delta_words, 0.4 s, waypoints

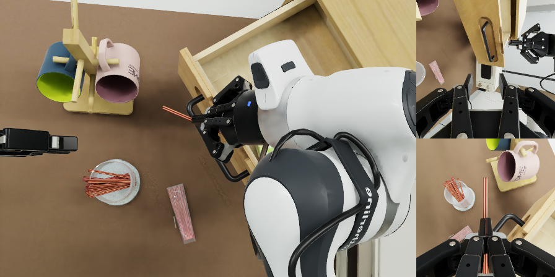R 45 646 90, -54 84 7, 32 13 94, 3. L -157 645 50, 90 43 1, 43 -90 1, 44. Camera 1010, 9 99 10, 100 -9 0

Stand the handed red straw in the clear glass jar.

R left 52 down 2 near 19 tipaway 5 ccw 10 tipleft 6 close 3 L tipaway 0 open 1
